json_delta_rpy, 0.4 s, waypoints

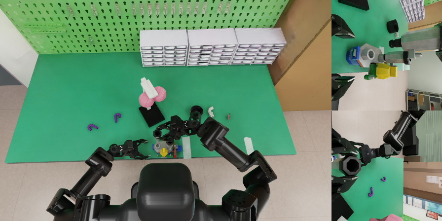R 396 33 246, 2 88 -48, 100 -2 2, 44. L 361 97 75, 18 -90 -40, -98 -18 -5, 78. Camera 28 -7 1248, 45 0 -89, 0 -100 0

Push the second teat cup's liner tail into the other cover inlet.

{"right": {"position": {"x": -11.8, "y": 3.0, "z": -12.8}, "rotation": {"roll": -1.2, "pitch": 0.8, "yaw": 1.0}, "grip": 0.29}, "left": {"position": {"x": 11.2, "y": -15.2, "z": -18.2}, "rotation": {"roll": 0.0, "pitch": 1.4, "yaw": -4.7}, "grip": 0.73}}
